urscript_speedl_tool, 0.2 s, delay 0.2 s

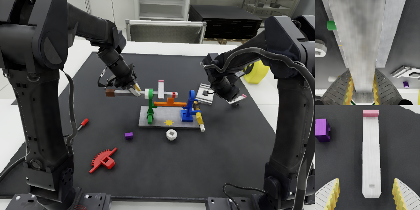R 341 444 590, 61 71 34, 49 0 -87, 46. L -61 384 518, 54 84 -1, 1 0 100, 16. Camera 522, 2 65 76, 100 -4 0

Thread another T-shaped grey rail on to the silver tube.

speedl(in_tool([0.000, 0.000, 0.000, 0.00, 0.00, 0.00]), a=5) # right
rq_move(121) # right
speedl(in_tool([0.000, 0.000, 0.000, 0.00, 0.00, 0.00]), a=5) # left
rq_move(255) # left
